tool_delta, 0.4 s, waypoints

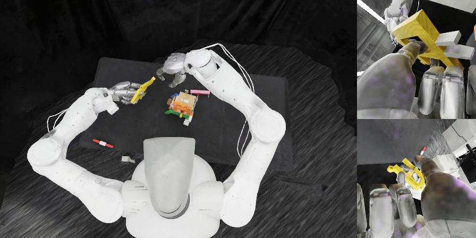R -56 889 448, -25 96 -10, 74 12 -66, 32, tips -46 -75 199, -44 -114 199, -24 -78 98, -3 -82 92, 18 -87 80. L -173 945 426, 95 -16 -26, 29 73 62, 13, tips -41 82 193, -42 103 194, -25 75 101, -5 78 96, 15 80 86. Camera 1288, -1 96 30, 100 1 0

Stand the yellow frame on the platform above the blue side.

R500500500500500500502t500500500i500500500r500500500 L493512536505499501487t500500500l500500500
